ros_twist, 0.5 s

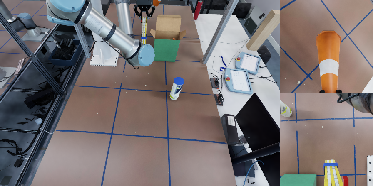R 384 -184 491, 0 0 -100, -100 2 0, 33. L 524 404 426, 21 31 -93, 64 68 37, 24. Camera 421 -1128 995, -4 57 -82, 100 7 0

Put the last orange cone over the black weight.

right_twist: {linear: {x: 0.000, y: 0.000, z: 0.000}, angular: {x: 0.00, y: 0.00, z: 0.00}}
right_gripper: {position: 0.000}
left_twist: {linear: {x: 0.091, y: -0.203, z: 0.138}, angular: {x: -0.53, y: -0.47, z: 0.42}}
left_gripper: {position: 0.000}
